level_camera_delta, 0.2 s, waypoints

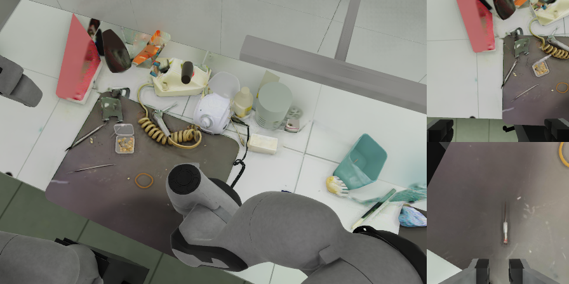R -59 1041 205, 0 100 -2, -9 2 100, 17. L -463 768 409, 1 100 4, 93 0 -36, 78. Camera 1105, 0 93 36, 100 0 0

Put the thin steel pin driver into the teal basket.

R486518507501501500502 L500500500
